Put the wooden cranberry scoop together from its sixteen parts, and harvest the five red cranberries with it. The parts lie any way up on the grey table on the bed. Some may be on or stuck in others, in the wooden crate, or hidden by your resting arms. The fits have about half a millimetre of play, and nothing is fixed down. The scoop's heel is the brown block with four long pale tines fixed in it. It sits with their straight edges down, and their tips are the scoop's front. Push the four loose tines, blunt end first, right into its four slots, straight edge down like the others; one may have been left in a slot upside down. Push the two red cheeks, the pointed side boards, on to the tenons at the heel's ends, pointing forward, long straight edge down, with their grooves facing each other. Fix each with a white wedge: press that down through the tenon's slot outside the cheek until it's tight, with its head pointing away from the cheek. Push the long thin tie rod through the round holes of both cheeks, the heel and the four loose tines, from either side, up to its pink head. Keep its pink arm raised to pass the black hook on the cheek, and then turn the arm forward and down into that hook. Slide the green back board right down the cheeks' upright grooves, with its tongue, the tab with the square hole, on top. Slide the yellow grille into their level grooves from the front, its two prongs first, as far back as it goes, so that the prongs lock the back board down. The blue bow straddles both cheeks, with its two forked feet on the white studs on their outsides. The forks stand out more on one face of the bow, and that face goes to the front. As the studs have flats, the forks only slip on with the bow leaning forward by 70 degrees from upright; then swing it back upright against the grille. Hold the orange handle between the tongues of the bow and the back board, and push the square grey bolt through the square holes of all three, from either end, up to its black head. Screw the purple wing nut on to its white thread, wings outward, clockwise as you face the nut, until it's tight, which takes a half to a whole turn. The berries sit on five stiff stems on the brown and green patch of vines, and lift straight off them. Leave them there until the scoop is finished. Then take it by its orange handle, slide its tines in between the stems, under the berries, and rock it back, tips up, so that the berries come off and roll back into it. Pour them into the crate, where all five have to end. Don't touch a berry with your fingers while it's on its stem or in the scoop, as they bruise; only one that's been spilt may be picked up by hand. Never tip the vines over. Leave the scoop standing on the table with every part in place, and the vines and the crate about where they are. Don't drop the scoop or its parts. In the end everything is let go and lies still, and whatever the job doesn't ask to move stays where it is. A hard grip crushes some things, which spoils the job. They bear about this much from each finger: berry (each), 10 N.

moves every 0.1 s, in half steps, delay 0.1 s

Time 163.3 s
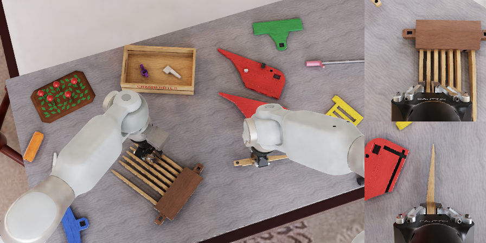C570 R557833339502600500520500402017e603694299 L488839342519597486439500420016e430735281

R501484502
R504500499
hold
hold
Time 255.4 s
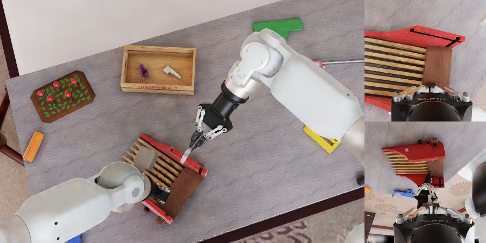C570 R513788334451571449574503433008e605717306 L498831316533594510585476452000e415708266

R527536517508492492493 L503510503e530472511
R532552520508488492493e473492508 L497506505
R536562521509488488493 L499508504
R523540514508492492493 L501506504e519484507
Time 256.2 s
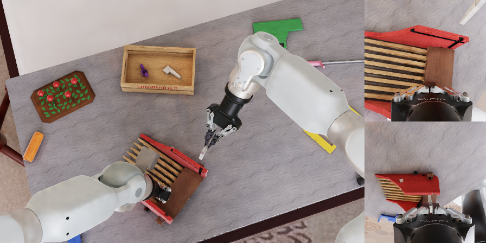C570 R523807339464580452581502442008e599716309 L498833317533594511584476452000e421703269

R496544493 L499512494
R499548487499496498493 L499512494e517492506
R500528492e486502505 L499512494e519490507
R497522497 L499512494
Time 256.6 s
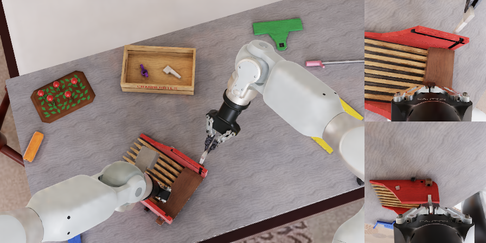C570 R522814338465580452582502443008e597719309 L499833318533594511584476452000e422703269

R500524500 L499512494
R500524498 L500512492
R500522498 L500512492
R500518500 L499512494
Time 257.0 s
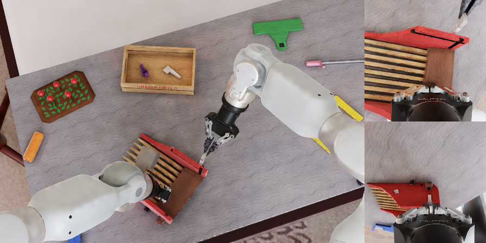C570 R522818338464580452582502443008e596720310 L499833318533594511584476452000e422702269

R500518498 L499512494
R500518498 L500512492
R500518498 L500512492
R500512498 L500512492e511496505
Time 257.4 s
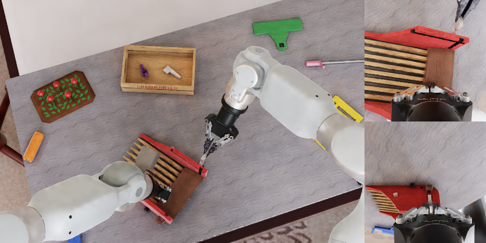C570 R522821338464580452582502443008e595721310 L499833318533594511584476452000e423702269

R500506498 L499512494e511496505
L500512492
L500512492
L500512492
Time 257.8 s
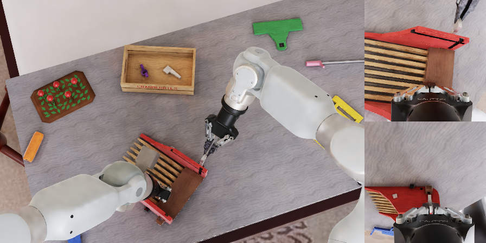C570 R522822338465580452582502443008e595722311 L499833318533594511584476452000e424701270

L500512492
L500512492
L500512492
L500512492
L500512492
L500512492
L500512492
L500512492
L500512492
R497504495 L500512492
R494508492500502502493 L500512492
R496510491 L500512492
R501512494 L500512492
R501512496500500498493 L500512492
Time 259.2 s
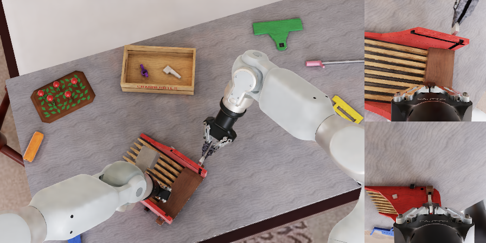C570 R521823337464580452582503442008e595722311 L499833318533594511584476452000e424701270

R501512496502500499493 L500512492
R499512496502500499493 L500512492
R500512498503500497493 L500512492
R500506498 L500512492
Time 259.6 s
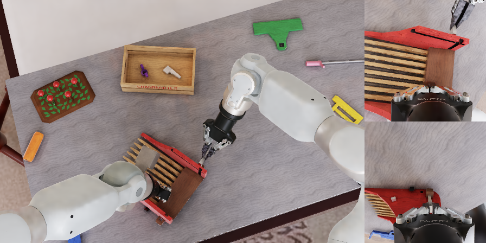C570 R521826337465582454582503442008e595722311 L499833318533594511584476452000e424701270

L500512492
L500512492
L500512492
L500512492
L500512492
L500512492
L500512492
L500512492
L500512492
L500512492
L500512492
L500512492
R499506498505500497493 L500512492
R497512495510500494493 L500512492
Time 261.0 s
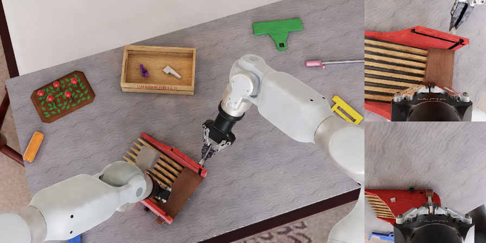C570 R521827337466583456582502443008e595721311 L499833318533594511584476452000e424701270

R496512493510500494493 L500512492
R497510495508500494493 L500512492
R499510496 L500512492
R497512495502500499493 L500512492
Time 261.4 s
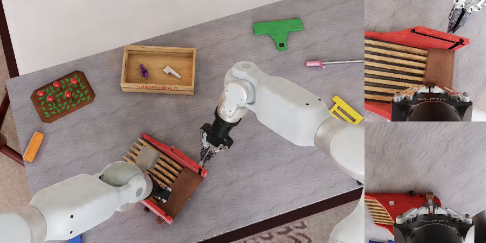C570 R520829336470587461582502443008e595719310 L499833318533594511584476452000e424701270

R497514497502500499493 L500512492
R497516497503500497493 L500512492
R499516498 L500512492
R499514498e504512501 L500512492
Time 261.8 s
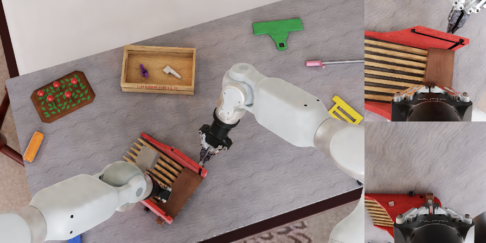C570 R520830336471588462582502443007e595719310 L499833318533594511584476452000e424701270

R499512498e506512499 L500512492
R499512498 L500512492
R499512498 L500512492
R499512498 L500512492
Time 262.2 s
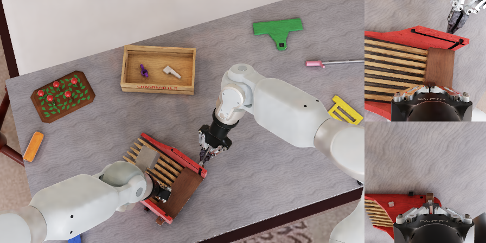C570 R520830336472588462582502443007e595719310 L499833318533594511584476452000e424701270

R499512498 L500512492
R499512498 L500512492
R499512498 L500512492
R499512498 L500512492
R499512498 L500512492
R499512498 L500512492
R499512498 L500512492
R499512498500502500514 L500512492
R499510498500502500513 L500512492
R501508496500500502510 L500512492
L500512492
L500512492
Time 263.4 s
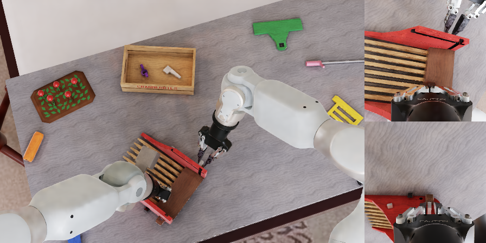C570 R520832335471588462582502443019e596720310 L499833318533594511584476452000e424701270

L500512492
L500512492
R504484507 L500512492
R509470513 L500512492
R506464516 L500512492
R503468511 L500512492
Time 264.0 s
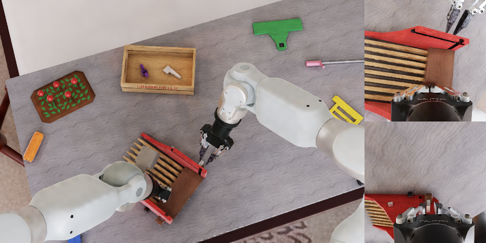C570 R522827337471588462582502443019e596719310 L499833318533594511584476452000e424701270

R493482494 L500512492
R485492484 L500512492
R483498477 L500512492
R491498487 L500512492
